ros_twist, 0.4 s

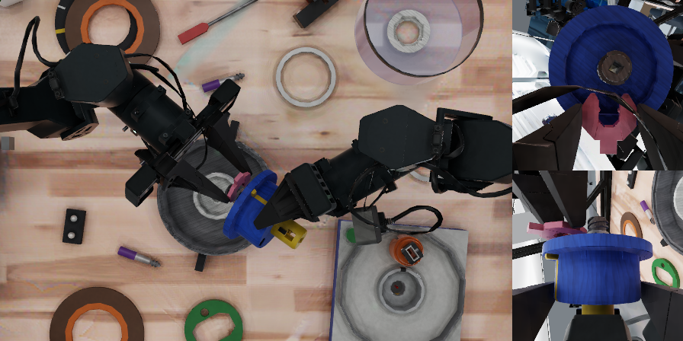R -52 -17 201, -50 82 -27, -2 -33 -95, 74. L -10 31 215, -64 -77 3, 71 -60 -37, 37. Camera 4 6 856, 0 0 -100, 1 -100 0

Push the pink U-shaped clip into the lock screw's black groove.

right_twist: {linear: {x: 0.000, y: 0.000, z: 0.000}, angular: {x: 0.00, y: 0.00, z: 0.00}}
right_gripper: {position: 0.032}
left_twist: {linear: {x: -0.004, y: -0.001, z: -0.003}, angular: {x: -0.03, y: -0.03, z: -0.01}}
left_gripper: {position: 0.000}
